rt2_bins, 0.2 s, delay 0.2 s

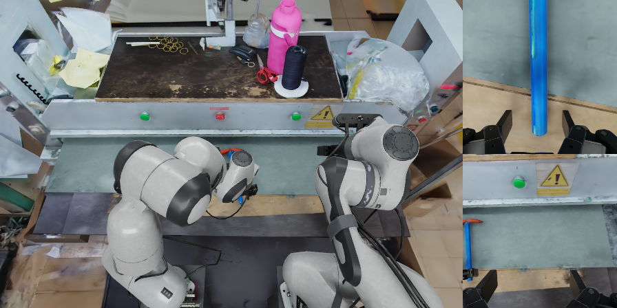R 352 -312 445, 47 -1 -88, -2 -100 -1, 88. L 351 -11 60, 0 1 -100, 19 -98 -1, 64. Camera -108 -1 1203, 51 2 -86, 1 -100 -2

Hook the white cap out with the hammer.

0 128 128 128 128 128 128 1 128 127 128 128 128 128 70
